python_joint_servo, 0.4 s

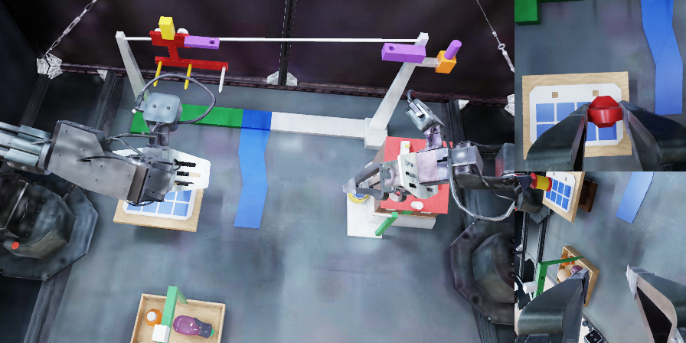R joints -12 -33 41 7 31 60, 53 -121 241, 9 76 -64, 28 -64 -71, 32. L joints -6 -11 26 32 82 -102, 82 186 194, 54 2 -84, 0 -100 -3, 24. Camera -230 25 838, 44 2 -90, 9 -100 2
right.servo_j([-0.211, -0.569, 0.724, 0.124, 0.535, 1.055])
right.gripper.move(0.032)
left.servo_j([-0.097, -0.198, 0.454, 0.558, 1.430, -1.787])
left.gripper.move(0.024)

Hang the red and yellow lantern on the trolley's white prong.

left.servo_j([0.199, -0.044, 0.271, 0.578, 1.304, -1.529])
left.gripper.move(0.017)
